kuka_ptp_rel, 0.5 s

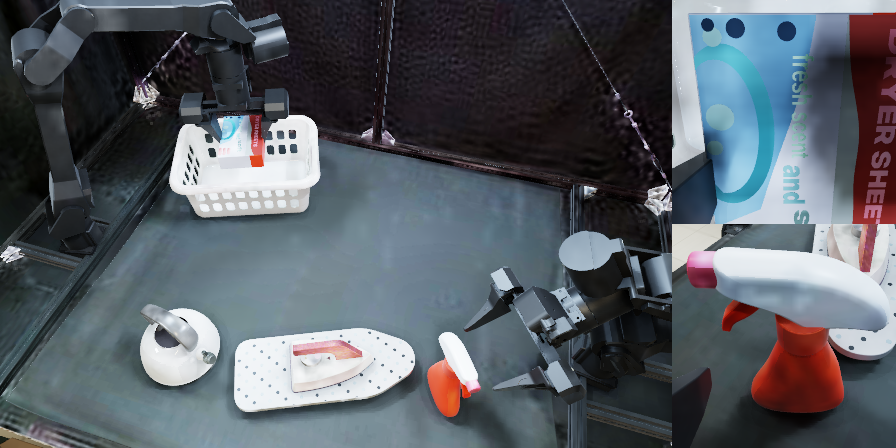R joints 15 12 13 -37 -23 -14, -80 -275 111, -44 73 -53, 86 51 -2, 86. L joints 32 104 91 -77 2 -67, 218 205 143, -2 -3 -100, 32 -95 2, 71. Camera -405 -153 745, 61 17 -78, 27 -96 0

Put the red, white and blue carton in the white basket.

L: PTP_REL {A1 -0.04, A2 0.25, A3 -5.96, A4 6.22, A5 0.00, A6 -0.05}
L: GRIP(66.7)
